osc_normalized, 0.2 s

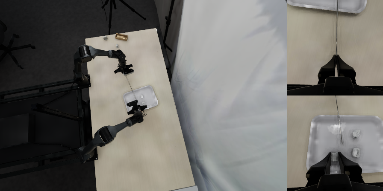R 414 -14 28, -6 51 -86, 98 18 4, 20. L 367 291 46, 5 -31 -95, -97 -24 3, 2. Camera 432 -265 1200, 5 28 -96, 98 -18 0

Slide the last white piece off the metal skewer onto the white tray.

[-0.022, 0.011, -0.017, -0.020, 0.033, -0.012, 0.81, 0.000, 0.000, 0.000, 0.000, 0.000, 0.000, 1.00]
